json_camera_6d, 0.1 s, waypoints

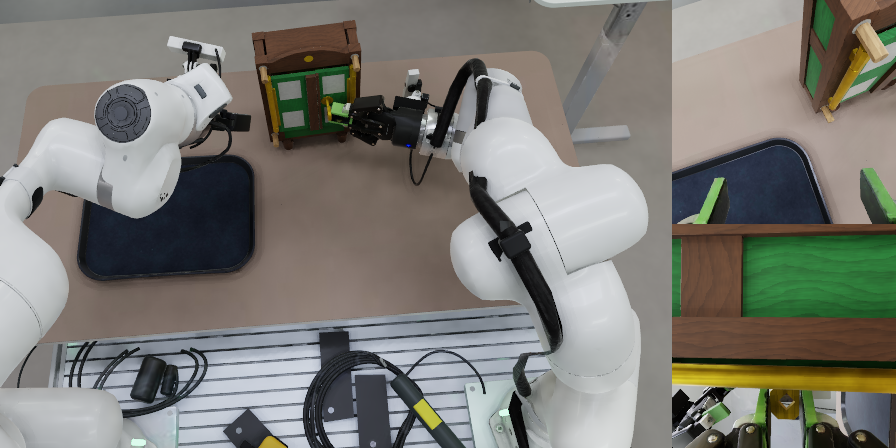R 0 -211 1206, -98 -20 7, -2 44 90, 23. L -209 -183 1088, 13 -16 98, 98 18 -10, 85. Camera 1156, -1 -43 -90
{"right": {"position": [0.000, -0.211, 1.206], "rotation": [0.209, -0.878, 0.431, -0.021, 0.437, 0.899], "gripper": 0.023}, "left": {"position": [-0.209, -0.183, 1.088], "rotation": [0.156, -0.972, -0.175, 0.980, 0.175, -0.099], "gripper": 0.085}}

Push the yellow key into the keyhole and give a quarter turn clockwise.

{"right": {"position": [0.000, -0.211, 1.206], "rotation": [0.209, -0.878, 0.431, -0.021, 0.437, 0.899], "gripper": 0.042}, "left": {"position": [-0.209, -0.184, 1.089], "rotation": [0.154, -0.973, -0.171, 0.980, 0.172, -0.096], "gripper": 0.085}}
